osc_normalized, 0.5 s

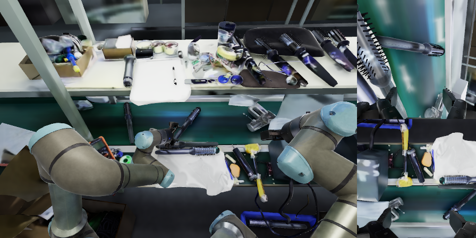R 372 -367 427, 47 0 -88, -1 100 -1, 88. L 595 16 155, 63 -47 -62, 63 -17 76, 72. Camera -48 -27 997, 67 4 -74, 4 -100 -2

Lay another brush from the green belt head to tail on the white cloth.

[0.000, 0.000, 0.000, 0.000, 0.000, 0.000, -1.00, 0.139, 0.216, 0.171, -0.056, -0.203, -0.202, -0.63]
